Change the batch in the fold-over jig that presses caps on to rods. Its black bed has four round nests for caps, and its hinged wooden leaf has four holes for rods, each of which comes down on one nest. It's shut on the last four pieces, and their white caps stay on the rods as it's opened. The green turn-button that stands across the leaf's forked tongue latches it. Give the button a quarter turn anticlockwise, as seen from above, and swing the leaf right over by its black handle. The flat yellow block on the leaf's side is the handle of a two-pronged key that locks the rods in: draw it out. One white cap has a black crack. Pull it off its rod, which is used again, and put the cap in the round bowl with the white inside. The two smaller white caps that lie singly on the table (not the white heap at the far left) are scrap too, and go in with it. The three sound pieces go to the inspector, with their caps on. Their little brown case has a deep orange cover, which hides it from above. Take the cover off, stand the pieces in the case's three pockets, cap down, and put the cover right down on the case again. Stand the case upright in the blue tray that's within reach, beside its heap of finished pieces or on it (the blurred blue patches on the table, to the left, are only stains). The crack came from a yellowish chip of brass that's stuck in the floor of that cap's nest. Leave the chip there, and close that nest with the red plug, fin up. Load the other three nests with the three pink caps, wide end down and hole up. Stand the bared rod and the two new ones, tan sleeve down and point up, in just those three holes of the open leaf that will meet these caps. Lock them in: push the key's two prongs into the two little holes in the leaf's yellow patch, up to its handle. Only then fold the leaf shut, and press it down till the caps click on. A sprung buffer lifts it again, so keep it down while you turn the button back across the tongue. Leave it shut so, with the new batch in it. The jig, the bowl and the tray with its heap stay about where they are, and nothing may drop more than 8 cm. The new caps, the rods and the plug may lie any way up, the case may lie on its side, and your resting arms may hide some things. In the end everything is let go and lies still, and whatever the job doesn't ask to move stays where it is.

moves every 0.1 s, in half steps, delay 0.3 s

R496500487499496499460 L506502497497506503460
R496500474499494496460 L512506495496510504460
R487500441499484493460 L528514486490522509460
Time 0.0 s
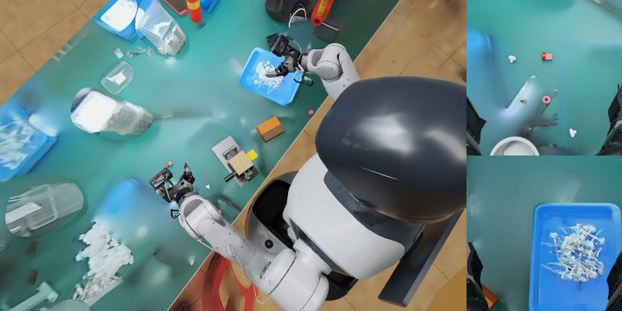C579 R535735393424557533539499592121e627728313 L441734280444559559573501568121e532725194

R483502416496478490460 L541520479484532515460
R478504390496472487460 L550528471478540520467
R475502377497468484460e539486510 L557530470478546523482
R474504373497466484475e543482526 L560534468480548526494
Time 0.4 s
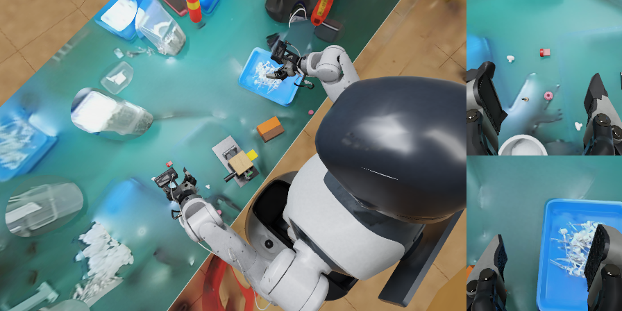C579 R533735384425560526532499595070e628727312 L446735279449559562581509558071e532723188

R478506377499466484489 L561536466482548527500
R478508374499466484500 L561538469484546528500
R475506371499466484500e510484547 L559534473487544528500
R474506373502468485500e503482562 L562536473490546531500
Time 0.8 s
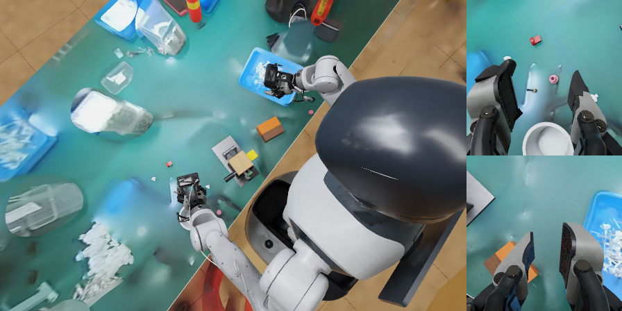C579 R529736359428569508510500599023e634725315 L457741274460559570592532525046e532716171

R478510377505466482500 L565538473493548531500
R475510374504464483500 L568544474494548529500
R469508374504466486500e446494557 L566544478499546528500
R470512371502466487500e439476588 L567546482501548528500
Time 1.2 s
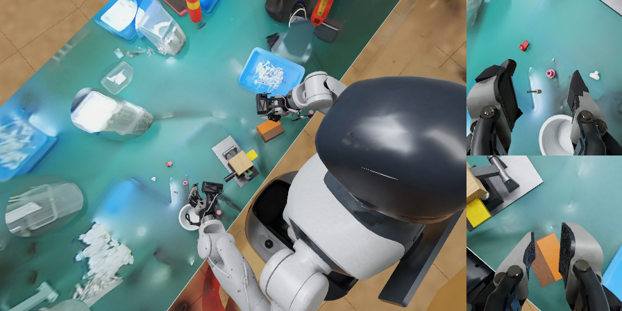C579 R525739333437577492488500599022e634723322 L469746270472556578584554492045e532705156

R475520377508464485500 L567546485504548529500
R477530386511464485500 L563548495509548527500
R477536391511464488500 L559548503511548527500
R479542406508470488500 L542538511509538522500
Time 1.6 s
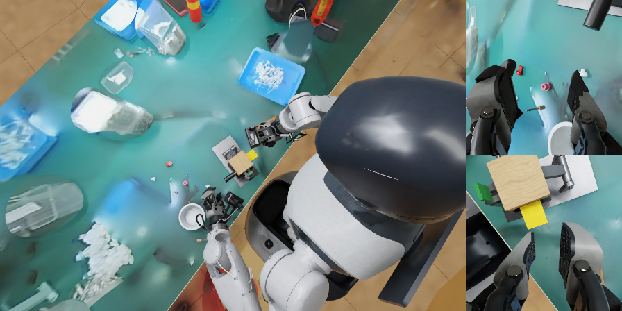C579 R520742306450584479465502594022e622722333 L481753267487549586561572467045e526693147

R481546417508474488500e418490504 L528528516508528515500
R487536447506482492500e443486509 L513514515507516510500
R491524473503488497500 L505508509501508504500
R495512494 L503502506
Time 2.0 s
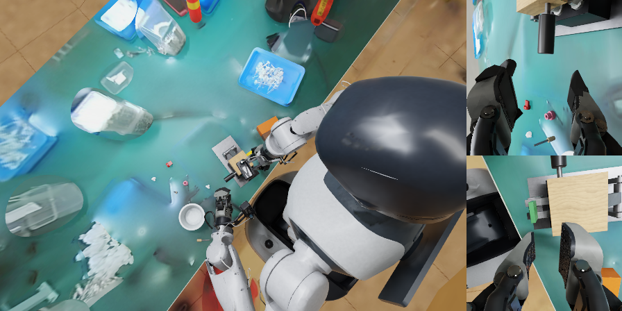C579 R517750285464589474445501583022e605719340 L492761268506542590535584458045e519692148

R499504499e494494508
Re494494508
hold
hold
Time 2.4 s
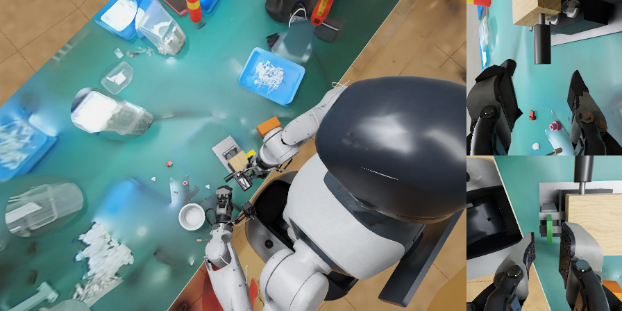C579 R516755279468591473439501579022e599717341 L493762270510541591530586458045e517694149

hold
R500504500 L501502504
R501508501 L501504507
R503522503e497480524 L501506518
R503532503e497476530 L501510528
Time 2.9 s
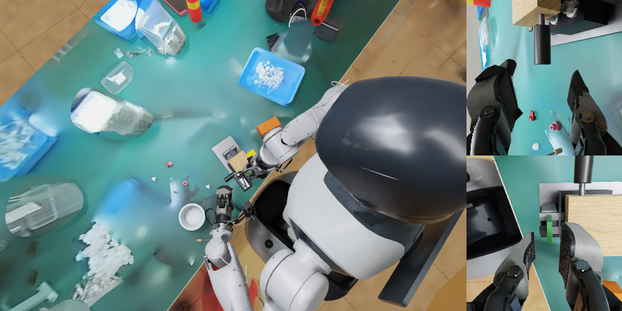C579 R516755279468591473439501579022e598716342 L494762270510541591530586458045e517695150

R502536511 L503512536
R502530509 L504514537
R501520504 L502508526
R501512501e491484517 L500506521
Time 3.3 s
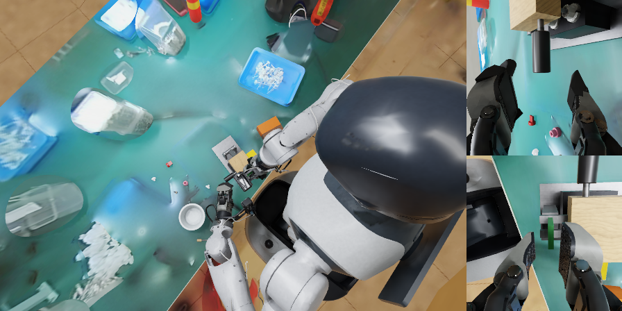C579 R516759279467591473439501579022e598714345 L494764274511541590530585457045e517698152

R501508501e488478522 L499508520
R500506506 L500506521503498500500
R500506503 L499506517
L501504510
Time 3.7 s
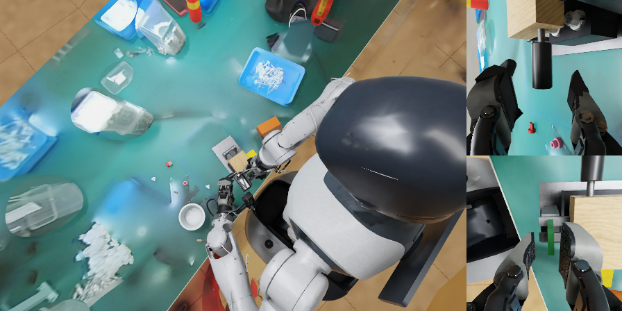C579 R517762280468591473439502579022e598713347 L495766279511541590530585458045e517702156

R499502501500500500484e489484515 L500502508
R500500500500500500484e488480516 L499504511
R498500507503498500492 L499506514
L499504511
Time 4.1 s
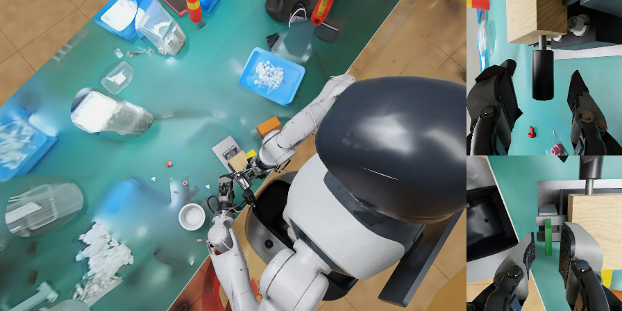C579 R517763280468591473439502579018e597711348 L495767282510540591530586459045e517705158

R501500501500494500500 L500502506
R503500500500488500500
R503500500501476499506e485474519 L499500501500500500465
R503500500501466499500e479468522 L499500501500500500465
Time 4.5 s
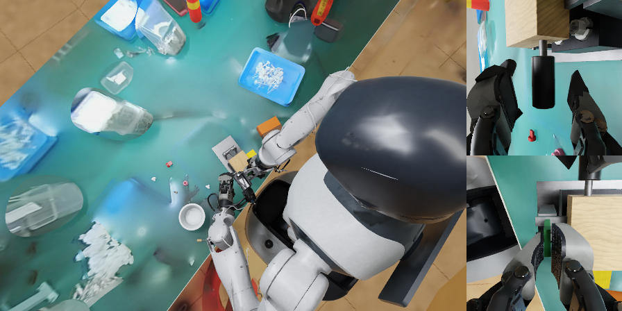C579 R516763280468591473438501578006e596708351 L495768284510540591530586459045e517706160

R501500501500462500500 L500500500500500500477
R501500501500462500500 L500500500500500500488
R501500501501462499500 L500500500500500500488
R501500501501462499500 L500500500500500500488
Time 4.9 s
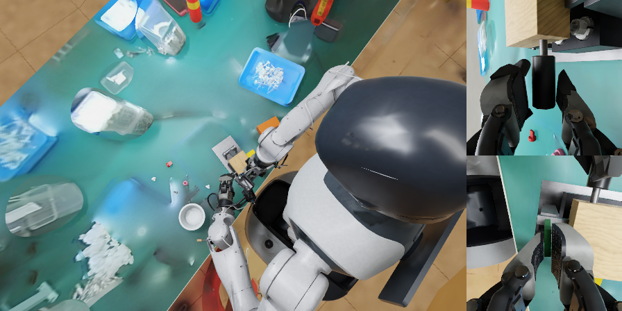C579 R517763280474591467424501565006e593704353 L495768284510540591530586459023e517706160

R500500500500464500500
R500500500500464500500
R501500501500462500500
R501500501501462499500
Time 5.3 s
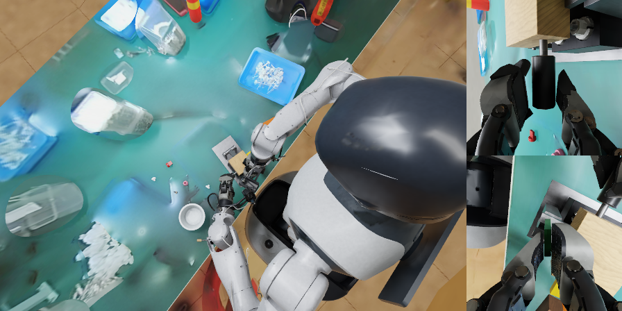C579 R518763280484591461409501540006e590701355 L495768284510540591530586459023e517706160

R500500500503464500500
R500500500501466501500
R500502500500464500500
R500502500500462500500
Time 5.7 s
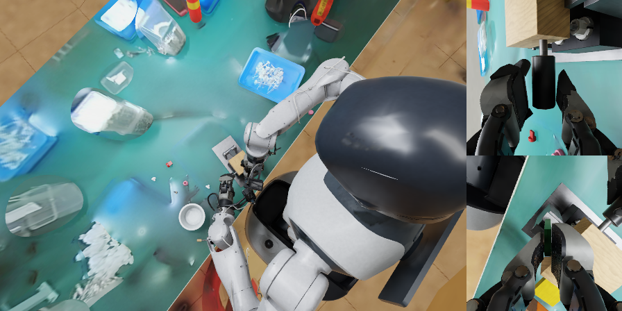C579 R519763281495591458401501514006e585698355 L495768284510540591530586459023e517706160

R500502500500464500500e453450505
R500502500501466499500e429396513
R500502503504462499500
R501502504504460502500
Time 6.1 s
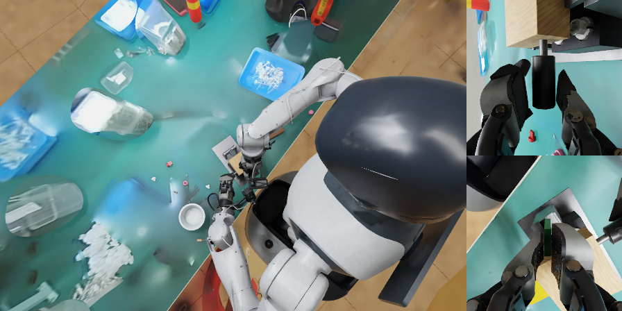C579 R520763281506590458401501487006e578693354 L495768284510540591530586459023e517706160

R501502504504460502500
R500502503506462500500e436414456
R500502503506464500500e447436454
R500502503503466500500
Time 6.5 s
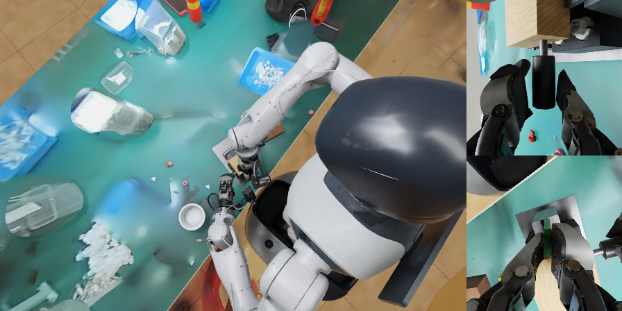C579 R520763282517590460408500462006e565673354 L495768284510540591530586459023e517706160

R501502501503478500500
R500502500503488500500e480470475
Re485472481
hold
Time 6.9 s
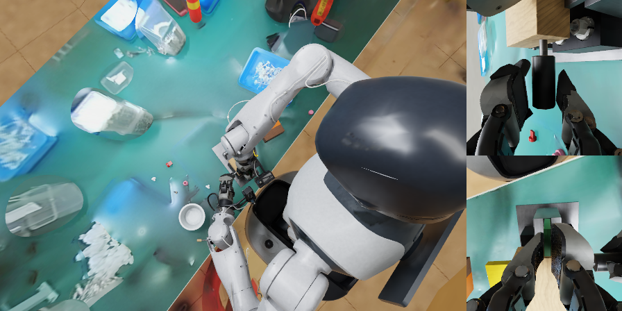C579 R521763283525591467419501441006e555661346 L495768284510540591530586459023e517706160

hold
hold
hold
R500500500500500500514
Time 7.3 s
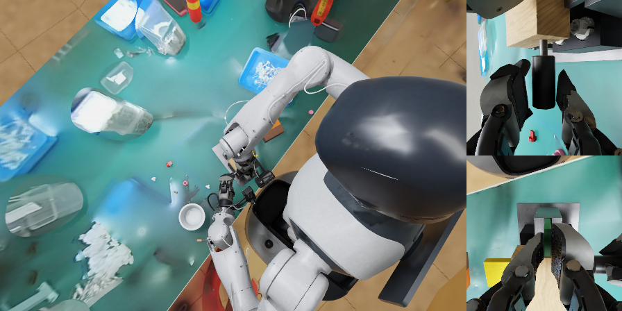C579 R521763283527591468422501438006e553658344 L495768284510540591530586459023e517706160

R500500500500500500514
R500492500500500500509e491468484
R500484500e487454480
R501468507503502500500
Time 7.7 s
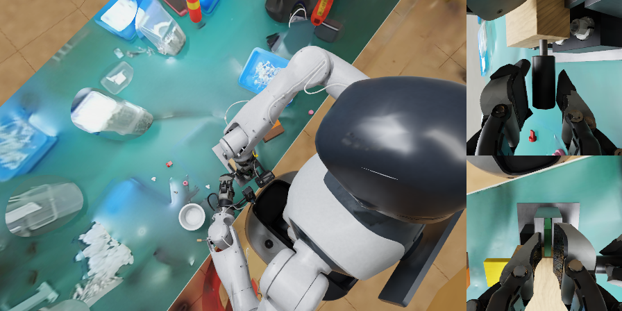C579 R521763283527591468422501438014e553657343 L495768284510540591530586459023e517706160

R503458506503506500500
R502460517504518502500e515440505
R504468526504530504500e521434508
R510486537508534503500
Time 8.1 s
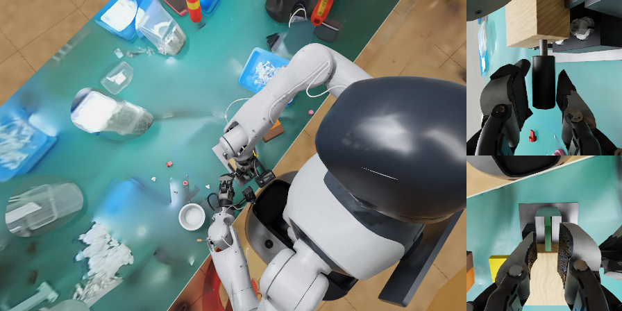C579 R521759283526591468420502440019e552650342 L495768284510540591530586459023e517706160

R512498535506536500500
R514504530506536500500
R516506529506536500500e522476515 L500500500
R517504528506534500500
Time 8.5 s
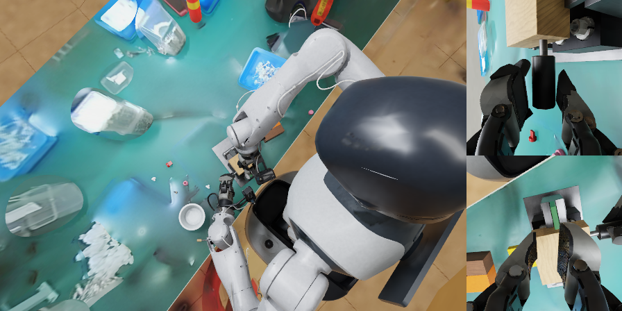C579 R521754287517592465409501459019e556640344 L495768284510540591530586459023e517706160

R517506528506534500500 L500500500
R516506526504534499500 L499498501
R519506526504536499500 L499496501
R517506528504536499500 L499496501
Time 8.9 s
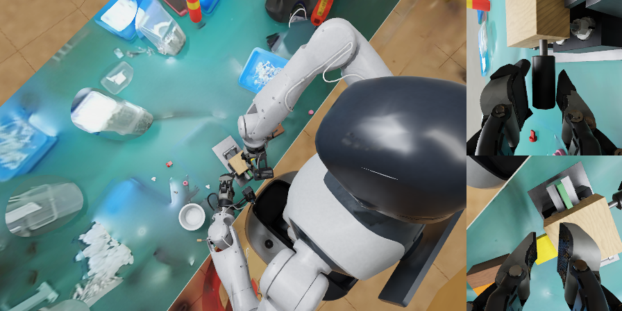C579 R523756291507594465401501485019e561637347 L495768284510540591530586459023e517706160

R520506525504534499500e531506528 L497494503
R517506525504536499540e530510530 L498490504
R519506518501536499540 L497488506
R519506521503536497540 L494482508
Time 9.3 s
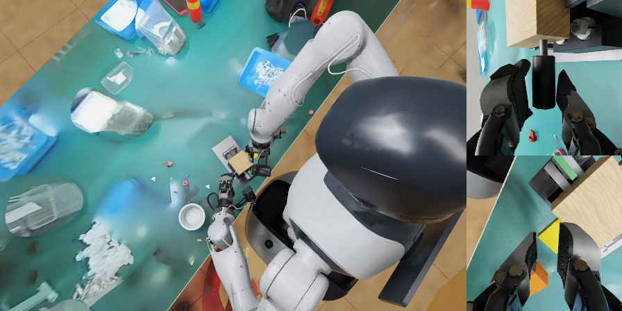C579 R525757297498595468401501512019e565635351 L495768284510540591530586458023e517706160

R520508522504536496540 L492478510
R519508524504536496540 L489472515500500500490
R520508522503536497540e527516524 L486468518
R520508522503536497527e530520527 L482458525500498500490
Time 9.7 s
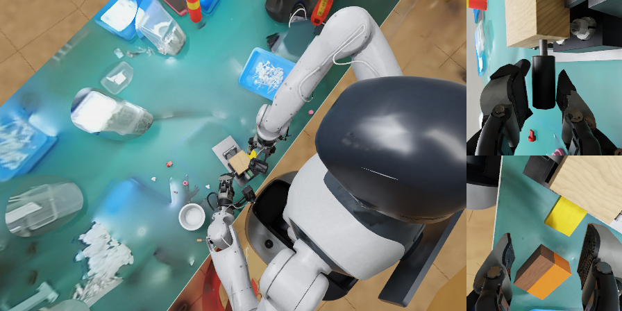C579 R527759301490596473408501539070e571637356 L495767285511542590531585457023e516706160

R519508518502536496513 L480456529497498497490
R517508519502536496500 L474452534499500499490
R517510519502536496500 L473452538499500499490
R520510519500536494500 L470458541497498497490
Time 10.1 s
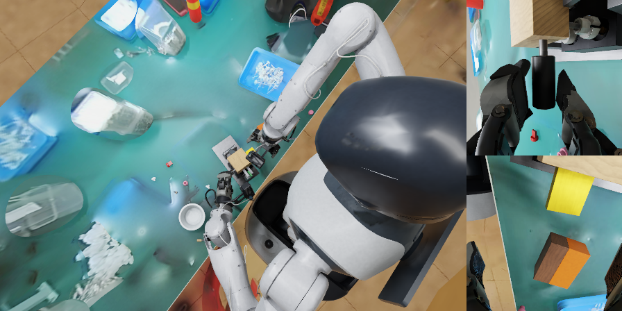C579 R530760307485597480422501562118e575639360 L493764287511545588533582454023e514706161

R520512519500536494500 L468462542497498497490
R519512521502538496500e526530520 L467468544496500496490
R519512518500536494500e529532520 L468474542496500496490
R519512515497536494500 L467482541496498496490
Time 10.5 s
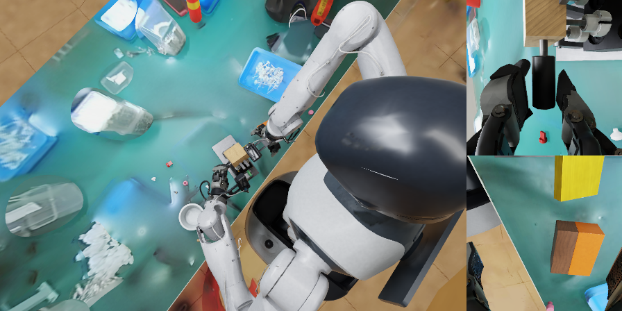C579 R532762312483598486442501581120e579642363 L489757293513549586536579450023e510709166

R518512516499538496500 L467490541494498497490
R516512518500538494500 L465496542493498495490
R516512515499536496500 L467500541493498495490
R513512518499536496500 L470506538493498495490e457496545
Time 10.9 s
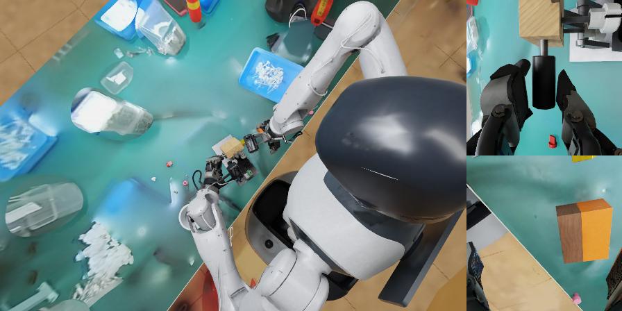C579 R535765318483598493470501595120e585647366 L483753302516552584539575446023e504712176

R513514518499538496500 L470510535490500495490e454490542
R510516518499538496500e529538511 L471518534490502495490
R513516518499536496500 L470522535490500495490
R515518516496538496500 L472528531490498495490
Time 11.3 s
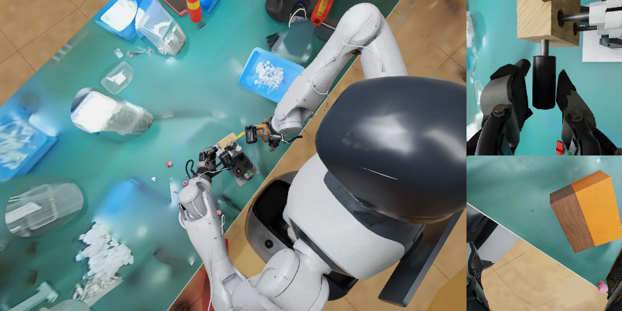C579 R537767322486599497494502600120e588652368 L478753309517555582542571443023e498713184

R513518518496538496500 L475530528490498495490e464484541
R512518519499538496500 L476536527490500495490e461480541
R510518518497538497500 L476540524489502497490
R512522513496538496500 L481544520487500495490
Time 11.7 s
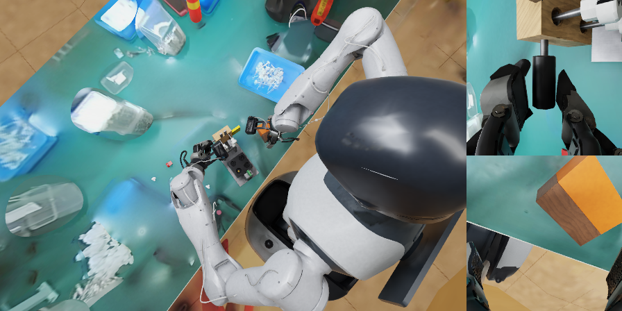C579 R540771326489599500521502598120e594659370 L473756316520559578545566439023e492712194

R511524515496538496500 L482546516489500494490
R509524513497538497500e516526499 L485548513489500494490e480484537
R509524513497538497500e507516499 L487548509490500495490e480482534
R508526512496536496500 L490552504487500495490
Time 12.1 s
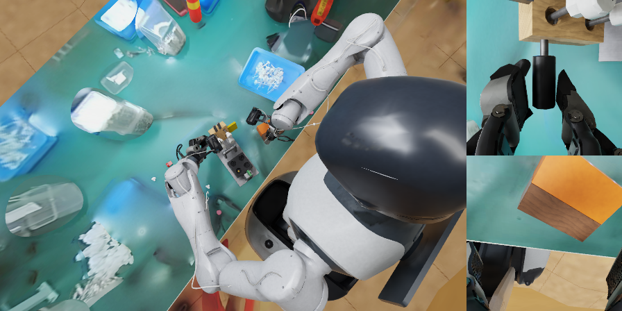C579 R542775331493600502550502586120e599666371 L468764323523563574548559435023e486709205

R508528512496536496500 L491558502487500495490
R505528509496538498500 L496566498486500494490
R504524507496534498500 L497566494486500494490
R506518503497522497500e496504498 L500550492490500495490
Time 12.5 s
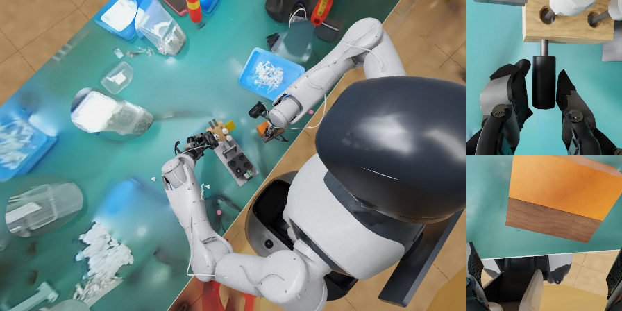C579 R543780334496600501570502572120e601670371 L466771326525565572550555433023e484707212

R501510501499512499500e486492499 L505542487492500497490
R499506501500508500500 L508540488492500497490e495492515
R497504503500508500500 L508538488494500497490e495492515
R497506500500506500500e483486499 L508532488494502497490
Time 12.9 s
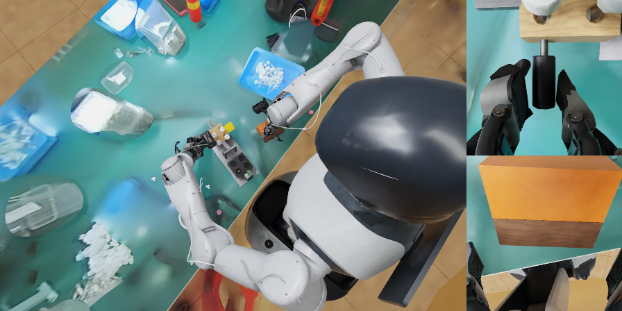C579 R545784335498600499583502556120e601673370 L465780326527568568552549430023e484706219

R499504501500504500500e476478500 L508526490494502497490
R498500504 L506518492
R497498503 L507516493
L507518493
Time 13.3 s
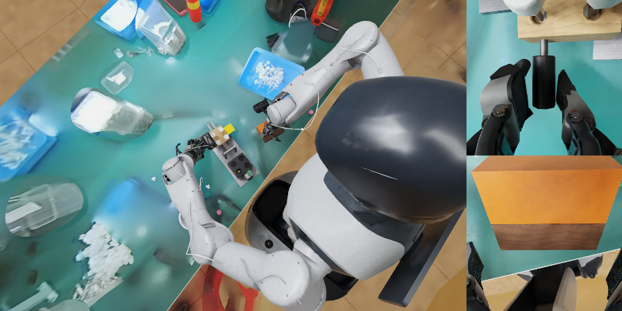C579 R545785336498600499586502551120e599672370 L465786325528570566553546429023e484705222

Re472470499 L509520492
Re465464497 L509520492
R497498506 L507516493
R496498501 L506510495
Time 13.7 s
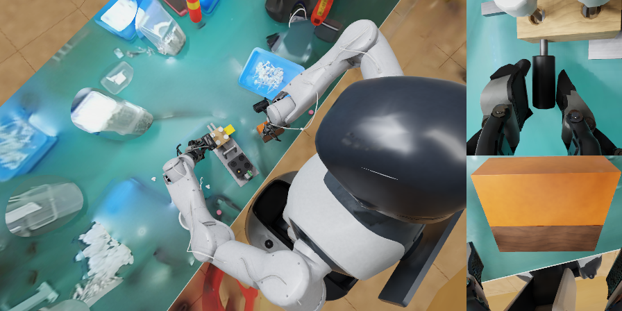C579 R545785336498600499586502551120e597670370 L466788324528570566553545428023e484705224

Re492492500 L504506496
Re493492498 L504506496
L504506496
L504504496
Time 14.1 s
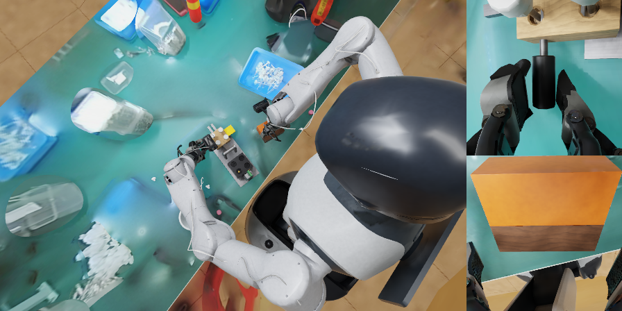C579 R545785336498600500586502551120e593666370 L466790324529570565553545428023e485705224

L504504496
L504504496
L504504496
R500504500 L501502499499500499514
R500508500 L500500500500500500514
R501518501 L497494494500500500511
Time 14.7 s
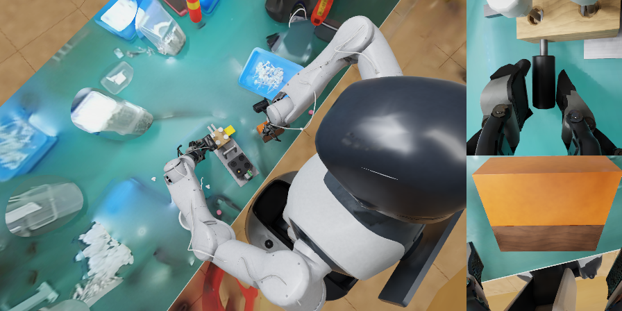C579 R544785336498600500586502551120e592665369 L466790324529570565553545428023e485705224

R501526501e471496491 L495486491
R503530497e464496490 L494476470496496501500
R501530501 L495466453490494501500
R501524501 L502462422479490500500
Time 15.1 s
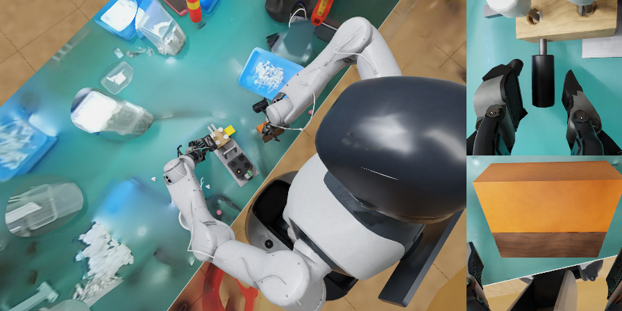C579 R544788336497600500586503551120e591666369 L466789323529570565553545428035e484705222

R504520499 L509464403469484501500
R503510497499500499481 L518476389463478501500e492488402
R503504497499500499481 L526490382460476501500e482470411
R503502497500500500488e486488496 L528510367453474499500e490474423
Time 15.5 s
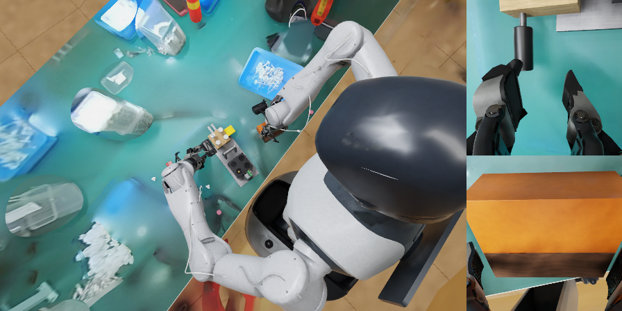C579 R544793337497600500586502551120e586666368 L465784310524580556557535426035e483706209

R503502497500500500489e483488496 L534518364453472496500e499482433
R503502497500498500489 L528524394463476495500
L521524427475484496500
R503502497 L511514468487492498500
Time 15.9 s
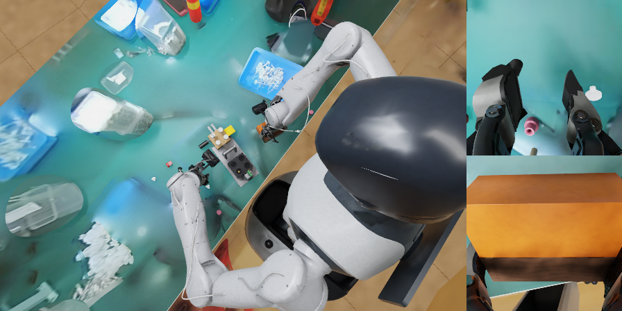C579 R544793337497600500586502550113e585666367 L468783286516592535571514431035e482703193

R503502497 L505504490e490488498
R503502497 Le490488501
R503502497
R503502497
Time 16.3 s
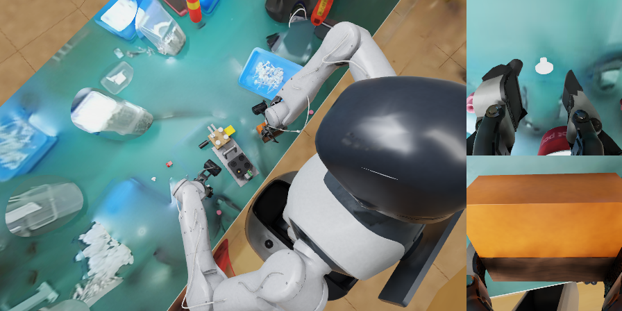C579 R544793337497600500586502551113e584666367 L472787273515597521578502438035e482702188

R503502497
R503502497
R503502497
R503502497
R501496499 L500504500
R500488500 L500508500
R500476500504498502490 L499518499500496500500
R500468500506496503490 L501526499500494500500e490492507
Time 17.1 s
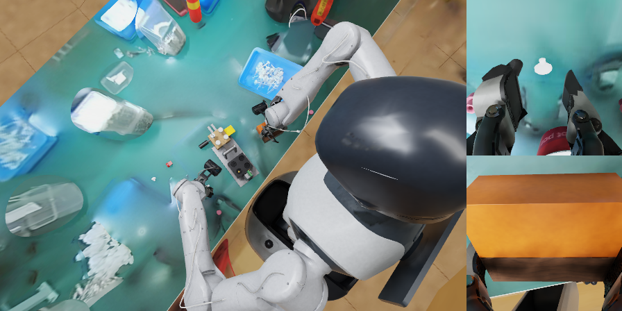C579 R544793337497600500586502551113e584665367 L472786273515597522578502438035e481700188

R500470497515488511490 L504534496499494499500e490492509
R497474500525482518490 L497532494497496500500
R505486493529474523490e487498495 L497524497
R503494494534470526490e482514492 L501518501500496500500
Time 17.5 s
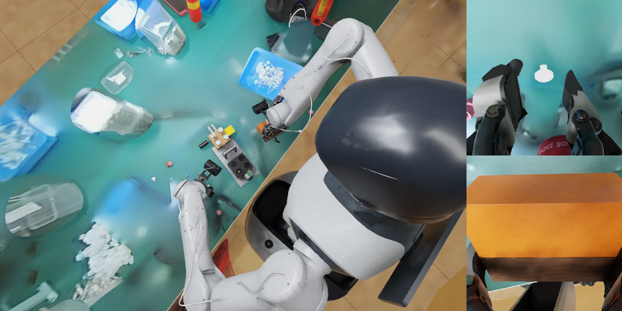C579 R543789338495600505585502553113e585663367 L472790274514596523580502440035e480700189

R506498492535468527490 L503512500500496500474
R509502486533468530490 L504506496499500499474e488488505
R512504486530470533490 L503502497499500499485e486484505
R513506488527470532490 L497502497499500501493
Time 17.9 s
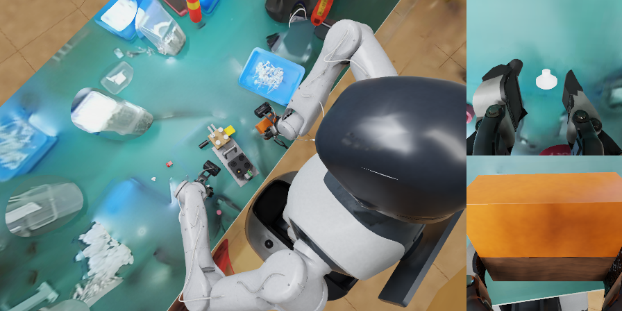C579 R541785339473592527573502568113e584664367 L471794274513596523582503442030e480700190

R515506489527470532490 L499502499499500501493
R512506492527470535490 L499500499499500501493
R510508493524470538490e547576492
R512508495522470539490e563574495 Le490488504
